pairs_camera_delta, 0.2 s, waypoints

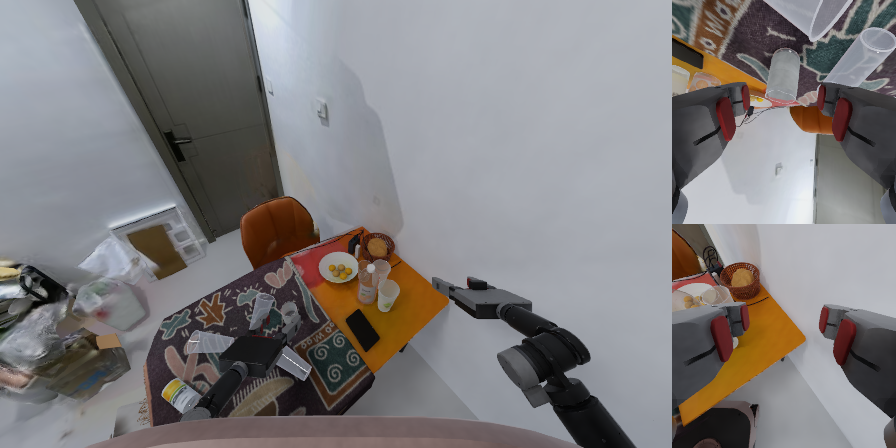R 419 209 822, 2 -2 100, 100 1 -2, 106. L -202 358 860, 19 -10 98, -98 -4 19, 106. Base. Camera 958, 0 -73 -68

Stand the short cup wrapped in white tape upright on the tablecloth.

done
